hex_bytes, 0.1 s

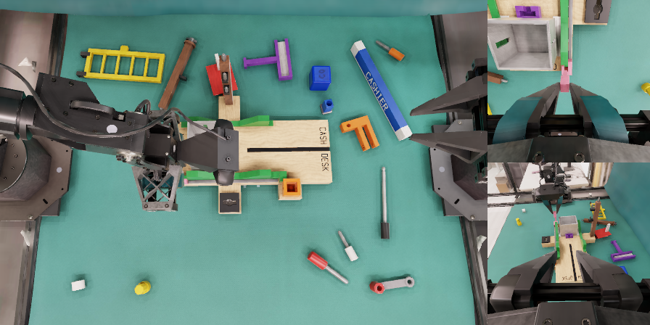R 232 416 143, -94 34 7, 8 3 100, 24. L -126 564 111, 2 100 0, 2 0 -100, 12. Camera 673, 0 98 22, 100 0 0

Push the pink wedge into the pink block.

8007F48018147F47EC9F47FC7FF801800800800FFF
